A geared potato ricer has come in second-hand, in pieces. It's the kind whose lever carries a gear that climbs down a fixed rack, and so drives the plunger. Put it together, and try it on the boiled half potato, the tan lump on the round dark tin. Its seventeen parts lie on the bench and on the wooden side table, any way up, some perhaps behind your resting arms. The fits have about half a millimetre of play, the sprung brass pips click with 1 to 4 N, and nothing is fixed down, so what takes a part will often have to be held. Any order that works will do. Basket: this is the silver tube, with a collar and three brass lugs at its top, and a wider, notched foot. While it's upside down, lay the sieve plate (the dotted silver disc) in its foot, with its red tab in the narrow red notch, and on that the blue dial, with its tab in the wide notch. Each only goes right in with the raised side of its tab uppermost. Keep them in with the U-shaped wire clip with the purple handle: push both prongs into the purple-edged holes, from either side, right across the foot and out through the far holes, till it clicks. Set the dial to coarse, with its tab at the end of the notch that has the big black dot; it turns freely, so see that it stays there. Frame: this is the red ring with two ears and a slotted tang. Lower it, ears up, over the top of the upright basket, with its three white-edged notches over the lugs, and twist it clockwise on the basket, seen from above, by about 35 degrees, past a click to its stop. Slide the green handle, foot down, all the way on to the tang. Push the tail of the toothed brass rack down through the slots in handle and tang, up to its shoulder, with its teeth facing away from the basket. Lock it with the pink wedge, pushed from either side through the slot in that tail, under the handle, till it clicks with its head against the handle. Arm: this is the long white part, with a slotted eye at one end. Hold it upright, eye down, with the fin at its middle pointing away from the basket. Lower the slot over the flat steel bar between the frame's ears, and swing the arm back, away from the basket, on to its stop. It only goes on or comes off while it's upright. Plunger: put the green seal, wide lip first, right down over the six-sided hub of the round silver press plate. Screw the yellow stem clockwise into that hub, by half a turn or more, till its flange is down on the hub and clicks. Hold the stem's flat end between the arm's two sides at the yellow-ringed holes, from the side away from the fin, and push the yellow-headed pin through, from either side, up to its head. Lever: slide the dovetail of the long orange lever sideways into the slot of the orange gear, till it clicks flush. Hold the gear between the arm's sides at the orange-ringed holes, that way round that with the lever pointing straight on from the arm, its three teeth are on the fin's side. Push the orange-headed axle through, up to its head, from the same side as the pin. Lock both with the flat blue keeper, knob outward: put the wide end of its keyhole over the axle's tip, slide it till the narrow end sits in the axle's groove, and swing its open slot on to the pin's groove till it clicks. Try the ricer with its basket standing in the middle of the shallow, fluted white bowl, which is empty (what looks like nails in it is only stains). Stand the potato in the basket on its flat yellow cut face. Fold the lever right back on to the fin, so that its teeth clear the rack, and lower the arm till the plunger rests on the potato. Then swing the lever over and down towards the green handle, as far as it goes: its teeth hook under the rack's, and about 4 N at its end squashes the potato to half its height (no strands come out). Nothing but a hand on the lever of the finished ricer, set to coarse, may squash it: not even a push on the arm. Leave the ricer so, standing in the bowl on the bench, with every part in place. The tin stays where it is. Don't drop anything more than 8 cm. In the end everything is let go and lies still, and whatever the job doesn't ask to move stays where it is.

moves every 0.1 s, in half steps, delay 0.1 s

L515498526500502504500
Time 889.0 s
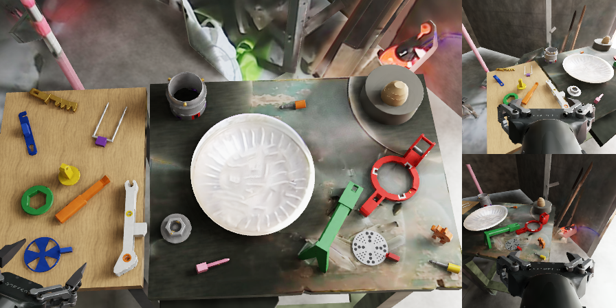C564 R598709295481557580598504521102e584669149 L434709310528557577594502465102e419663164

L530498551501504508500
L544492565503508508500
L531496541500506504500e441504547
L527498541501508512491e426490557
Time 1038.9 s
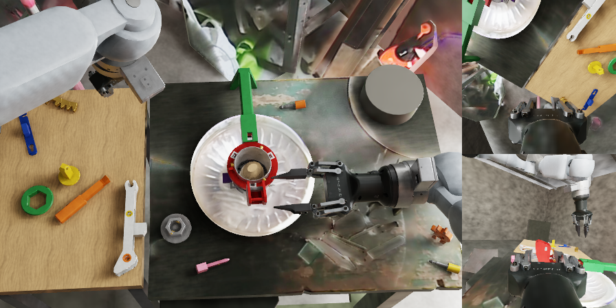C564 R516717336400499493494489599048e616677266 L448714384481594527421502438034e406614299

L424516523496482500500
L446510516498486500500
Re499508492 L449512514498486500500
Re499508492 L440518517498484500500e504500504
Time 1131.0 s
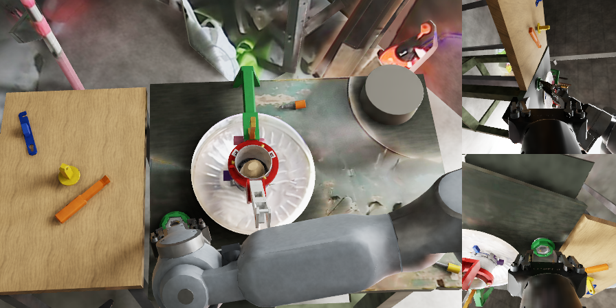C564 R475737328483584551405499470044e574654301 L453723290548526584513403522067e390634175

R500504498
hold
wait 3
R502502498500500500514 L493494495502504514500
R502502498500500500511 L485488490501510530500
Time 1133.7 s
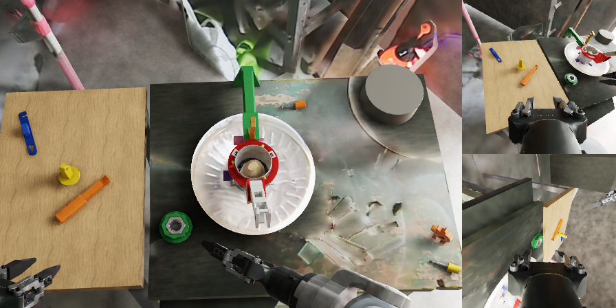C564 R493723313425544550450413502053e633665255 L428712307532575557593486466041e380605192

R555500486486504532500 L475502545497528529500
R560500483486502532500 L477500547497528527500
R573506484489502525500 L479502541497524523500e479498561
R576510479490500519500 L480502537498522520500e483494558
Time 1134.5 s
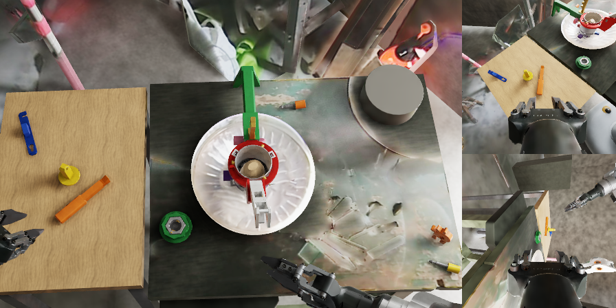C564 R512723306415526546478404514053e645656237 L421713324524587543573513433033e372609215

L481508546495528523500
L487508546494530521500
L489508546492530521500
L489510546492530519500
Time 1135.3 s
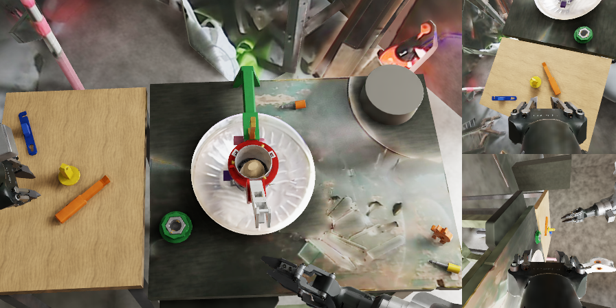C564 R512723307416526547478404514053e645657236 L418718340513596524529520406031e372622243

L504510536492534515500
L506510534491534513500
L505512530489532513500
L509514525489532513500
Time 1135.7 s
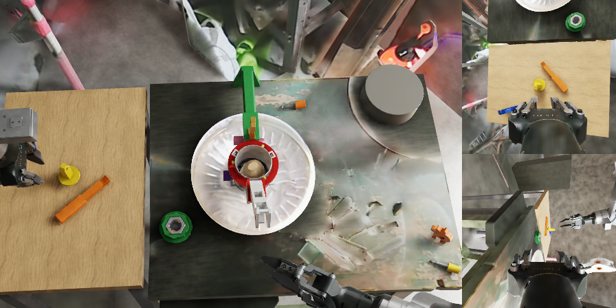C564 R512723307416526547478404514053e645657236 L420720347508599515502515401031e375628256

L511514523489534513500
L506508513493520507500
L507508509495516505500
L505510507493520507500
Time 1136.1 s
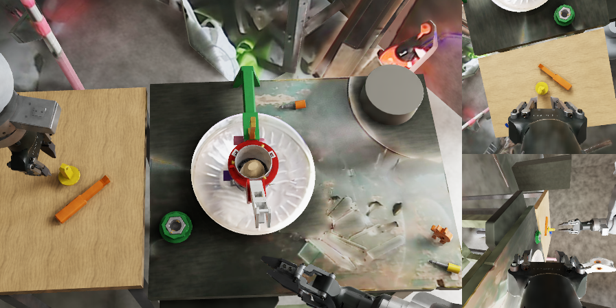C564 R512723307416526547478404514053e645657236 L421722350504600509483509402031e379631265

L513510509493522507500
L505504505495510505500
L502504504496508502500
L504506504496512502500
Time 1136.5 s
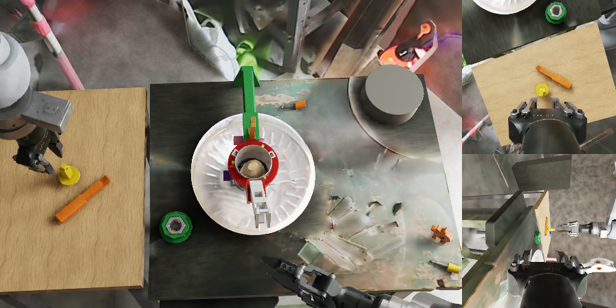C564 R512723307416526547478404514053e645657236 L424724351501600504472505404031e382632271

L506506503495514505500
L506506503495514505500e513484527
L507506505494514503500e513480527
L500502502496508502500
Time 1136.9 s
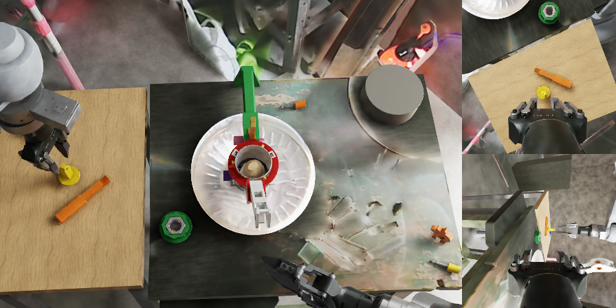C564 R512723307416526547478404514053e645657236 L425725352499600501461500408031e384631274

hold
hold
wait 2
L498516500
L500530500
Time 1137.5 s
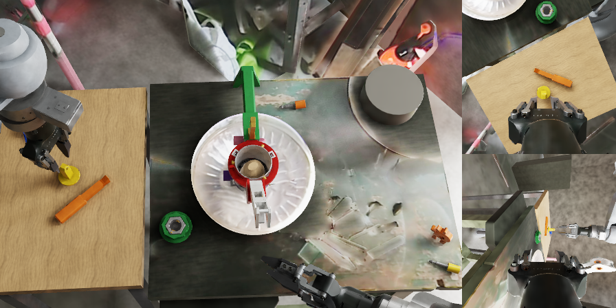C564 R512723307416526547478404514053e645657236 L425725352499600500461500408031e384631275

L500530496
L500524496500498500500
L498522500e500490504
L498522498e501486506
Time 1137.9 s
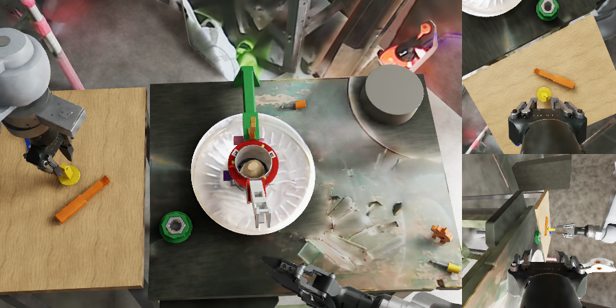C564 R512723307416526547478404514053e645657236 L425731351499600500461500408031e385631276

L498510500
L500506502
L500508502
L500512500
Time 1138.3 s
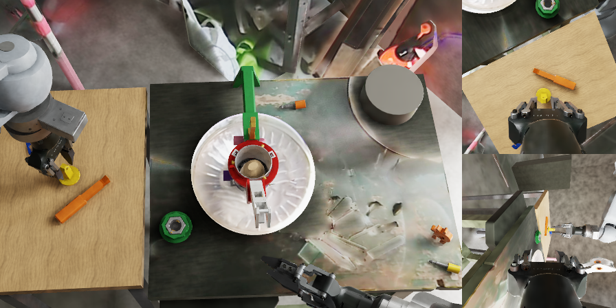C564 R512723307416526547478404514053e645657236 L425732352499600501461500408031e385630277

L500514498
L500512498
L500510500e503488506
L500508500e500486504
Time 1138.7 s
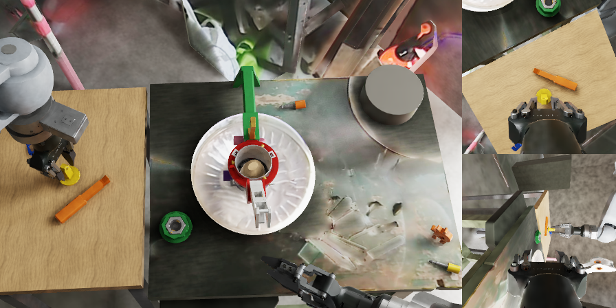C564 R512723307416526547478404514053e645657236 L425735351499600500462500408031e385630277

hold
L500500500502500500469
L500500500502500500469
L500500500500500500479
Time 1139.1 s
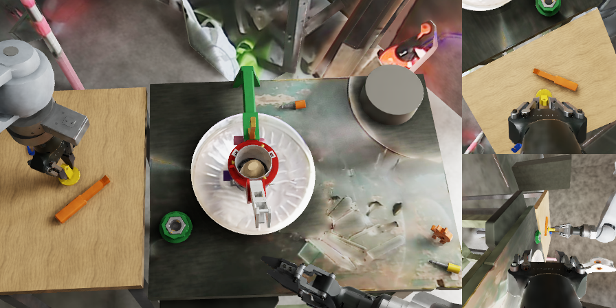C564 R512723307416526547478404514053e645657236 L425735351499600501461500408014e385629278

L500500500500500500487
L500500500500500500487
L500500500500500500487
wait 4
L500478500
L500458500
L524448485502496500490
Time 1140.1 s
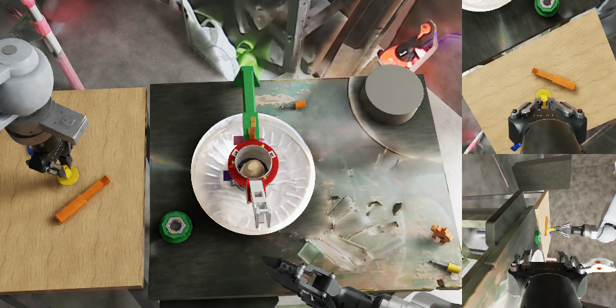C564 R512723307416526547478404514053e645657236 L425731351498600500461500408014e385628277

L549450468502492500490
L566464458502494500490
L568476460502494500490e500480502
L564486458502494500490e503480506
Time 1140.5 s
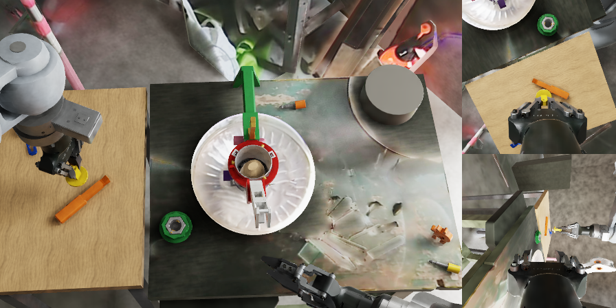C564 R512723307416526547478404514053e645657236 L435724344498600501468501405014e384625276

L562488465502496500490
L566490464500496498490
L567488466502496498490
L569488468502496500490
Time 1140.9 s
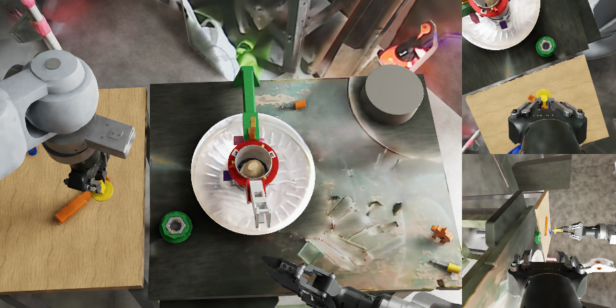C564 R512723307416526547478404514053e645657236 L447722337498600502473502404014e386623278

L573490469502496500490e522484532
L571492472502496500490e524480535
L562496477502496500490
L541500485
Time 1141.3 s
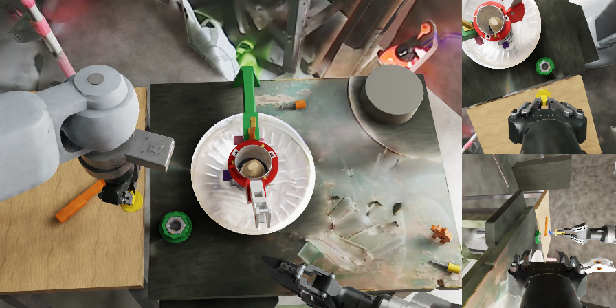C564 R512723307416526547478404514053e645657236 L463721331501600502476502403014e392614285

L531500492503496506490e593332556
L539502485503494506490e603364553
L521498493503498506490
L517514490
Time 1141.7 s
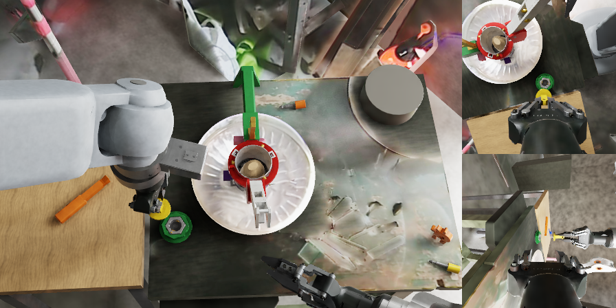C564 R512723307416526547478404514053e645657236 L470720329499600503479503402014e406592294

L523522489500498502490
L527524487e547480525
L519518490502498502490e542480519
L513512494
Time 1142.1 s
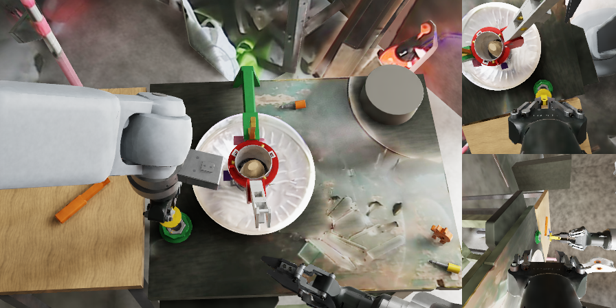C564 R512723307416526547478404514053e645657236 L475724327498600504481504402014e413590298

L504512496
L500516498e527484509
L500516500e537476510
L496512504
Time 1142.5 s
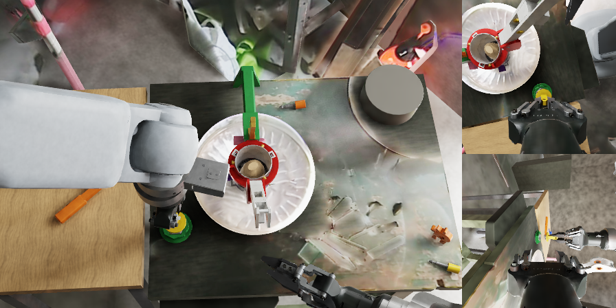C564 R512723307416526547478404514053e645657236 L476727326498600504481503402014e418587300

L496512504
L500512502e533482508
L500512500e543474509
L496504504
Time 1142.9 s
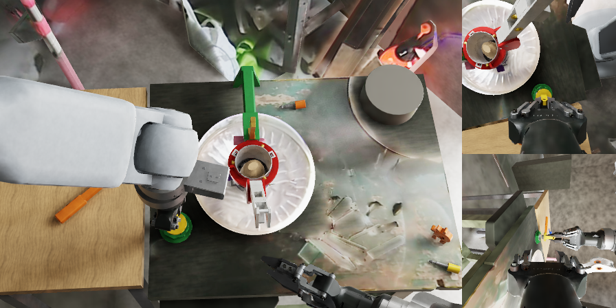C564 R512723307416526547478404514053e645657236 L476729327498600504481504402014e423585301

L496502502
hold
hold
L502502504
L500506504500500502490
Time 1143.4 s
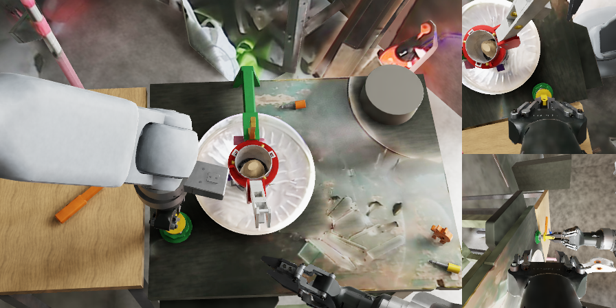C564 R512723307416526547478404514053e645657236 L475730327498600504481504402014e427583302

L500508502500500504490e547480509
L500508500501500506490e559472509
L496506504
L496510502
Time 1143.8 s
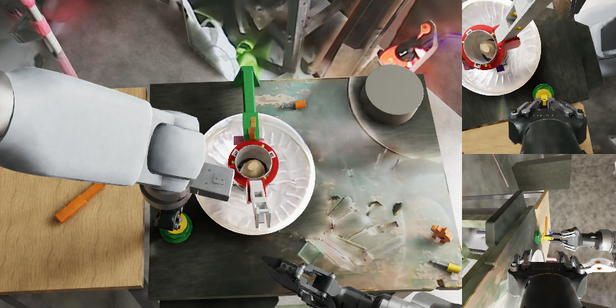C564 R512723307416526547478404514053e645657236 L475731328495600505480504402014e434580303

L498514500e537488504
L500514498e545486505
L496506502
L496502502
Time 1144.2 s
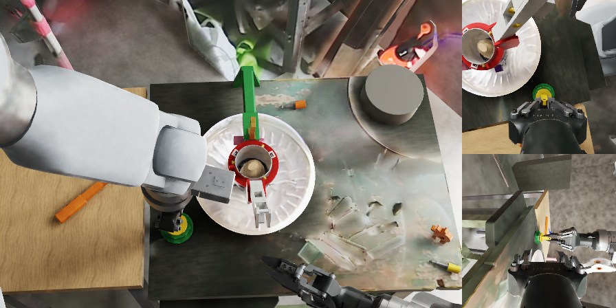C564 R512723307416526547478404514053e645657236 L475733327495600505480504402014e439579304

hold
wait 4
L500500500500516500490
L500500500500532500490
L500502496498538502490
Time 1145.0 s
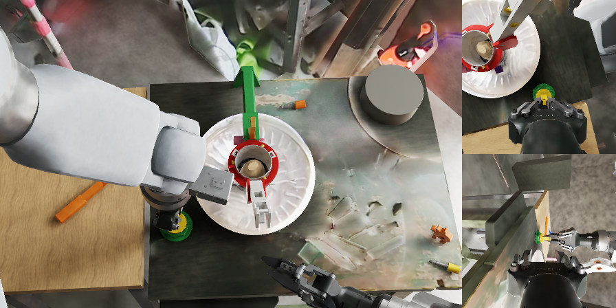C564 R512723307416526547478404514053e645657236 L475733328496600506469504405014e440578304

L499502494498538502490
L500502496500536502490
L500502496500536502490e492502499
L498502496500538502490e484506500
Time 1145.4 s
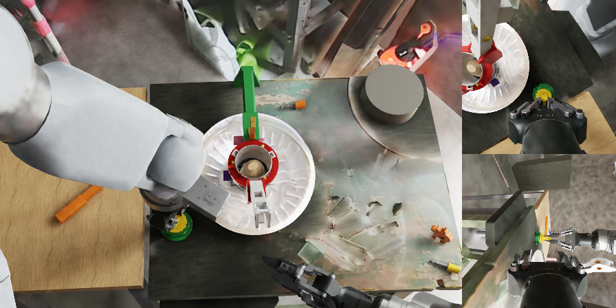C564 R512723307416526547478404514053e645657236 L475733329495600508444504417014e443576303

L503502492498536500490
L503502490498536500490
L503502492498536500490e492502499
L501502492498536500490e484504500
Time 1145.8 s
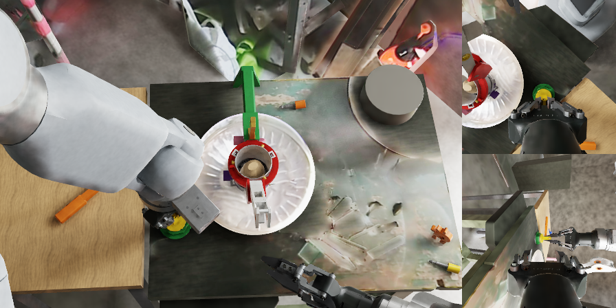C564 R512723307416526547478404514053e645657236 L475733329497600509424503435014e443576303

L503502492498536500490
L501502492498536502490
L501502492498536502490e490502499
L501502492498536500490e480506500
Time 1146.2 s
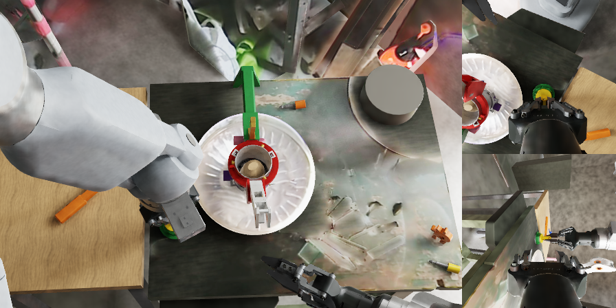C564 R512723307416526547478404514053e645657236 L474733329497600509409502458014e442576303

L503502492498536500490
L503502492498538500490
L501502492500538500490e490502499
L499502494500536502490e482506498
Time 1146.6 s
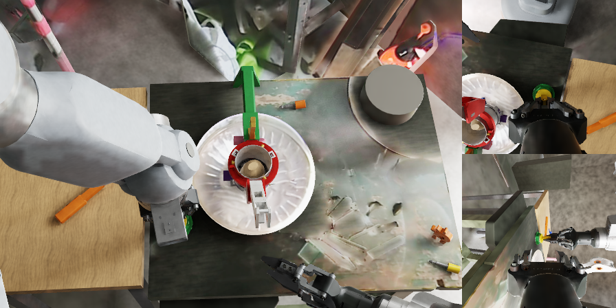C564 R512723307416526547478404514053e645657236 L475733329500599510401501485014e441576302

L501504492498534502490
L503502492498536500490
L501502494498536500490
L499504494498536502490e486504500
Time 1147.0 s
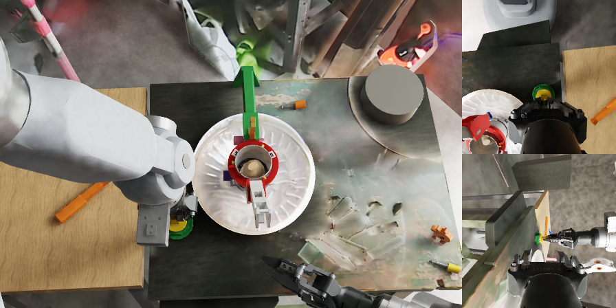C564 R512723307416526547478404514053e645657236 L475733328501600510401500511014e439576302

L497504494500536502490e482508500
L499504494500534500490
L499504494498536500490
L497504494498536502490
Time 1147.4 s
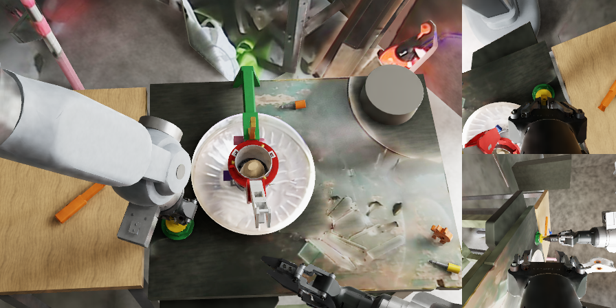C564 R512723307416526547478404514053e645657236 L475734328503600509407500538014e438576302

L496504496500536502490e488506499
L496504498500536502490e484508500
L498504496498534502490
L498504496498536502490
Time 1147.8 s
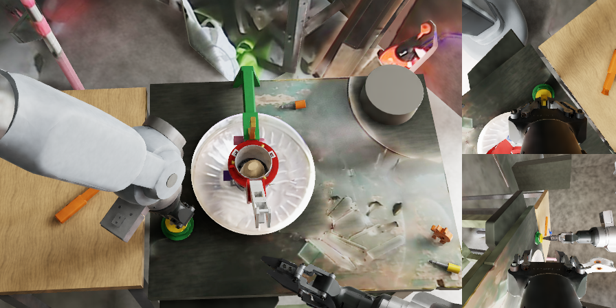C564 R512723307416526547478404514053e645657236 L475734328504600508421498561014e437576301

L498504496500536502490
L498504496500520500490
L498504496e490506501
L498504498e488508501
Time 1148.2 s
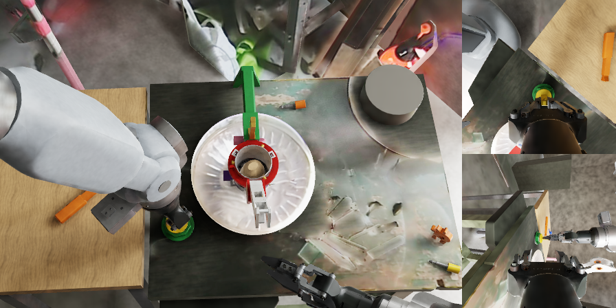C564 R512723307416526547478404514053e645657236 L475734328505600508432498573014e438575301

L498504496
L498504496
L498504496
L498504496
L498504496
L498504496
L498504496
L498504496
L498504496
L498504496
R525490511499502506507 L500490498
R551478522499504512507 L500478500
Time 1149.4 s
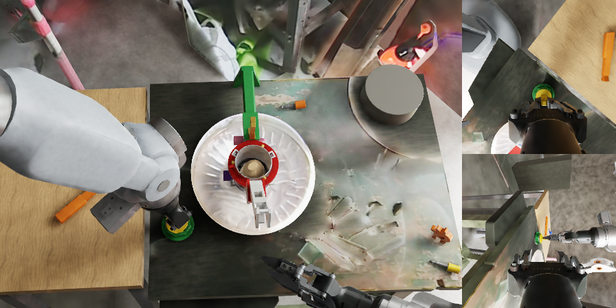C564 R513722306415524546480403515055e646655236 L474733328505600508432498573014e436575300

R568476534502506514505 L502466502
R567472537502506516508 L506460503501494494490
R565472539500506516507 L510456503501488490490
R563472541500506516505 L511456505501486490490
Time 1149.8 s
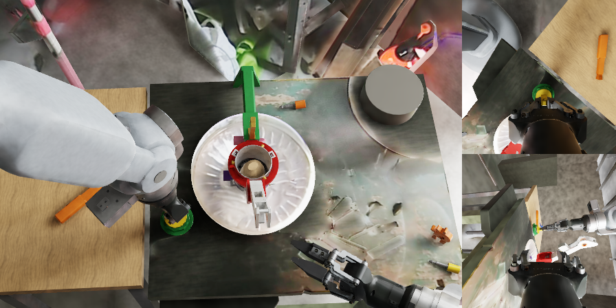C564 R526716313414514549492401515065e648651233 L475726329508599508428500570014e433571297

R556470548502506518508 L513464507501484488490
R550468553502506520507 L513470509500480486490e455496477
R547466555500506520505e496510496 L515474508500480484490e453502479
R529466559501504522500e489526505 L517472510500480484490
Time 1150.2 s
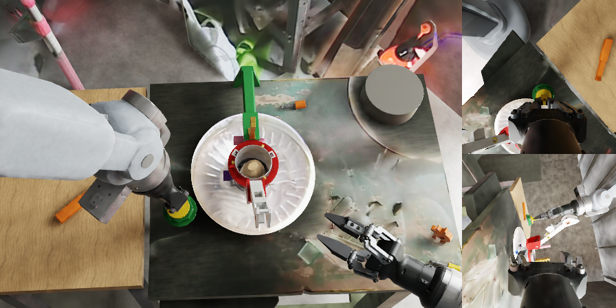C564 R536709322415502552507401515072e648651233 L477720331515598510420506560014e426569292

R514464565501504524500 L519470512500478482490
R503466562501504524500 L518472514500480484490
R487470560503504522500 L518474514498482484490
R469474560503504522500 L518472514498480484490
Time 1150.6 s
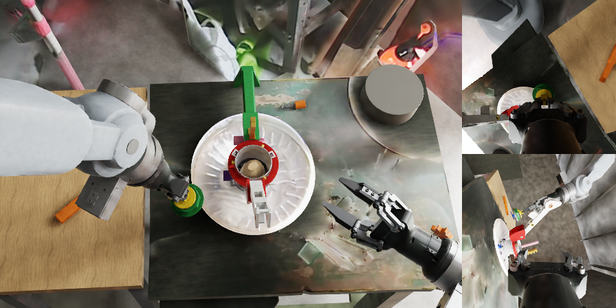C564 R537703334417488555524404514072e644658237 L480715333525596512414516548014e419569288

R461472559501502522500 L516470518498480484490
R456474555501502522500 L518470518498480484490
R452476554502502520500 L518470520498480482490
R445480549502500520500 L518470520498482482490
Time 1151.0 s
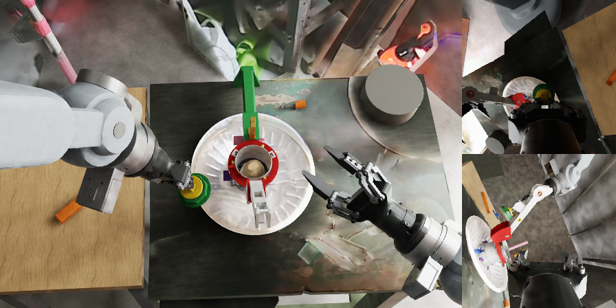C564 R527698345421475556538409514072e637667245 L483709336533593513410527534014e414569285

R445478549502500514500e452546534 L518472520496482484490
R445478549501500510500e455538531 L518472520496482484490
R447474546501502508500 L521470522496482482490
R467486526 L523468524493476479490
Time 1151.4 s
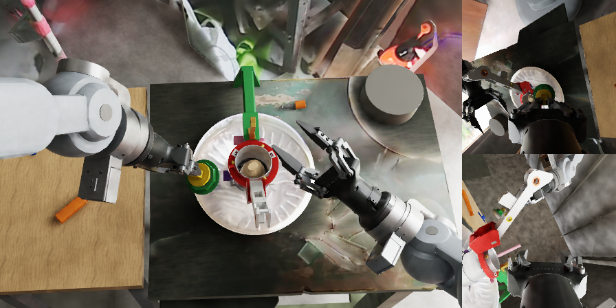C564 R516694354423468556546412513072e629674251 L486704340542589515410539521014e410570283

R489492511 L525464527491474477490
R502500504 L526462529489474475490
L528462531489474475490e471524491
L526468529489474475490e471526495
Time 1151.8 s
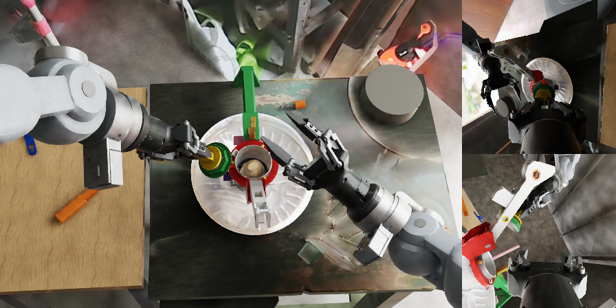C564 R515693355423468556546412513072e627675253 L491697345554583518416554500014e405573281

L525472525487476473490
L525474525485476474490
L523476527485476474490
L523478526485478474490
